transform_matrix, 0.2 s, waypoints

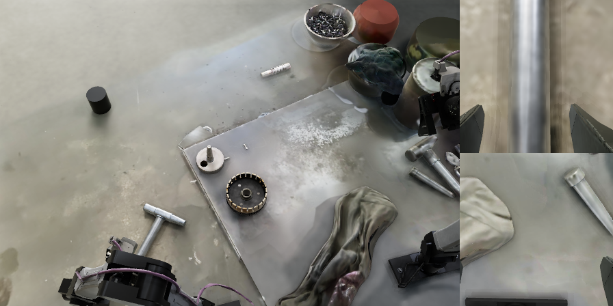R 279 -373 307, 46 2 -89, 1 -100 -2, 87. L 213 496 18, 68 -51 -52, -60 -80 0, 52. Camera -193 311 1219, 50 -13 -86, -24 -97 0
right matrix: 0.886 0.012 0.464 0.279 0.003 -1.000 0.020 -0.373 0.465 -0.016 -0.885 0.307; gripper: 0.087
left matrix: 0.419 -0.600 0.682 0.213 -0.310 -0.800 -0.513 0.496 0.853 0.003 -0.521 0.018; gripper: 0.052

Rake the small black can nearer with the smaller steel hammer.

left matrix: 0.413 -0.606 0.680 0.215 -0.299 -0.795 -0.527 0.492 0.860 0.015 -0.510 0.012
